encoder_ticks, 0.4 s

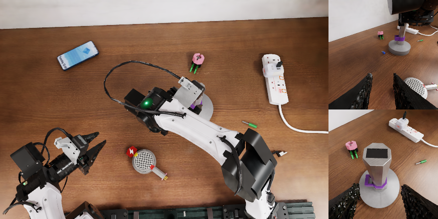R joints 49 116 97 -81 52 101, 337 -64 169, 53 -59 -61, -73 -68 3, 57. L joints 36 56 27 -38 73 66, 226 213 176, 65 -71 -27, -74 -68 0, 33. Camera 33 24 906, 35 0 -94, -4 -100 -1
2606,3373,3151,1124,2637,3195,57,2457,2689,2352,1616,2883,2804,33

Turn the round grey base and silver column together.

2614,3374,3153,1122,2666,3215,56,2457,2690,2352,1616,2883,2804,34
